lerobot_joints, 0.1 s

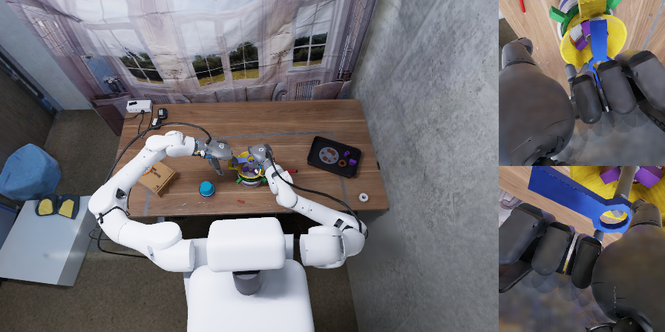R joints -42 -46 -48 -140 -67 -44 44, 488 -37 201, 24 9 -97, -97 -2 -24, 47, tips -55 -140 231, -53 -201 234, -17 -148 130, 6 -146 128, 25 -145 122. L joints -3 65 65 -106 14 -44 -30, 422 75 242, 0 0 -100, 53 -85 0, 53, tips -84 135 220, -85 199 220, -37 148 124, -17 150 123, 3 155 118. Camera -130 -5 1335, 46 -2 -89, -5 -100 -1
{"right_j1.pos": -42.4, "right_j2.pos": -45.8, "right_j3.pos": -48.3, "right_j4.pos": -140.0, "right_j5.pos": -67.2, "right_j6.pos": -44.4, "right_j7.pos": 44.5, "right_grip.pos": 50, "right_thumb_x.pos": -55.0, "right_thumb_y.pos": -140.0, "right_thumb_z.pos": 231.5, "right_index_x.pos": -53.1, "right_index_y.pos": -200.6, "right_index_z.pos": 233.6, "right_middle_x.pos": -17.3, "right_middle_y.pos": -147.5, "right_middle_z.pos": 129.9, "right_ring_x.pos": 6.2, "right_ring_y.pos": -146.5, "right_ring_z.pos": 127.8, "right_little_x.pos": 25.0, "right_little_y.pos": -145.1, "right_little_z.pos": 122.1, "left_j1.pos": -2.7, "left_j2.pos": 65.1, "left_j3.pos": 64.8, "left_j4.pos": -106.3, "left_j5.pos": 14.1, "left_j6.pos": -43.9, "left_j7.pos": -29.8, "left_grip.pos": 56, "left_thumb_x.pos": -84.4, "left_thumb_y.pos": 135.2, "left_thumb_z.pos": 220.0, "left_index_x.pos": -85.0, "left_index_y.pos": 198.7, "left_index_z.pos": 219.9, "left_middle_x.pos": -36.6, "left_middle_y.pos": 148.3, "left_middle_z.pos": 124.4, "left_ring_x.pos": -17.0, "left_ring_y.pos": 150.2, "left_ring_z.pos": 123.3, "left_little_x.pos": 2.7, "left_little_y.pos": 154.8, "left_little_z.pos": 118.0}

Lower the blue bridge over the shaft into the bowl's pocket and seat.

{"right_j1.pos": -43.3, "right_j2.pos": -46.3, "right_j3.pos": -48.1, "right_j4.pos": -139.2, "right_j5.pos": -66.3, "right_j6.pos": -44.0, "right_j7.pos": 42.7, "right_grip.pos": 0, "right_thumb_x.pos": -55.0, "right_thumb_y.pos": -139.9, "right_thumb_z.pos": 231.5, "right_index_x.pos": -53.0, "right_index_y.pos": -200.4, "right_index_z.pos": 233.6, "right_middle_x.pos": -17.3, "right_middle_y.pos": -147.6, "right_middle_z.pos": 129.8, "right_ring_x.pos": 6.2, "right_ring_y.pos": -146.3, "right_ring_z.pos": 127.9, "right_little_x.pos": 25.0, "right_little_y.pos": -145.1, "right_little_z.pos": 122.1, "left_j1.pos": -2.7, "left_j2.pos": 65.1, "left_j3.pos": 64.8, "left_j4.pos": -106.3, "left_j5.pos": 14.1, "left_j6.pos": -43.9, "left_j7.pos": -29.8, "left_grip.pos": 59, "left_thumb_x.pos": -84.2, "left_thumb_y.pos": 135.5, "left_thumb_z.pos": 220.0, "left_index_x.pos": -84.8, "left_index_y.pos": 198.2, "left_index_z.pos": 219.9, "left_middle_x.pos": -36.6, "left_middle_y.pos": 148.2, "left_middle_z.pos": 124.5, "left_ring_x.pos": -17.0, "left_ring_y.pos": 150.2, "left_ring_z.pos": 123.4, "left_little_x.pos": 2.7, "left_little_y.pos": 154.8, "left_little_z.pos": 118.0}
